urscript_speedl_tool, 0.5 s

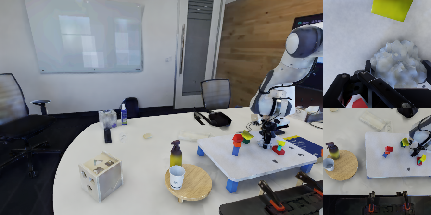R 645 552 892, -2 100 -2, 44 3 90, 77. Camera 662, 1 34 94, 100 -3 0

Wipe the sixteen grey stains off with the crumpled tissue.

speedl(in_tool([0.041, -0.041, 0.006, 0.00, 0.01, 0.01]), a=5)
rq_move(148)
